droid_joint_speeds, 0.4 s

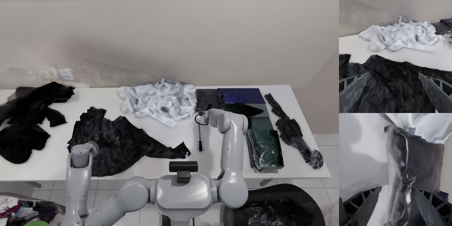R joints -160 82 98 -76 85 9 -8, 631 -222 29, 68 -7 -73, 73 -7 68, 49. L joints 151 -37 -160 -120 -57 41 -38, 353 395 206, 76 -32 -57, -38 -92 1, 83. Camera -200 39 1247, 56 1 -83, -1 -100 -2

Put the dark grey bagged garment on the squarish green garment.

[-0.02, 0.00, 0.00, 0.01, 0.00, -0.01, -0.02, 0.91, 0.00, 0.00, 0.00, 0.00, 0.00, 0.00, 0.00, 0.00]
